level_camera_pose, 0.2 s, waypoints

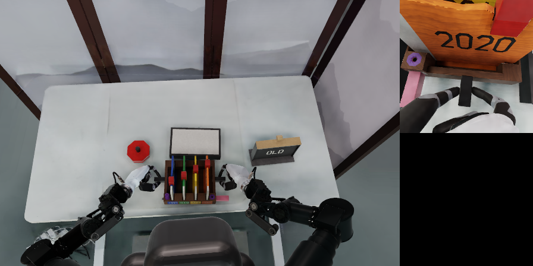R 97 1221 391, -62 78 -8, -11 2 99, 15, tips -29 133 182, -34 166 190, -34 130 137, -57 132 135, -75 133 133. L -131 1221 388, 84 55 -1, 0 2 100, 16, tips 47 131 180, 53 164 188, 48 129 136, 70 131 131, 89 132 128. Camera 1275, 2 90 43, 100 -2 0
R524805348438578492489502599015t500500500i500500500m500500500r500500500l500500500 L467805347584555499500502600016t500500500i500500500m500500500r500500500l500500500

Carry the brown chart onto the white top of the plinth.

R524799349438578493489500599000 L467799348584554500500500600000t500499500i500501500
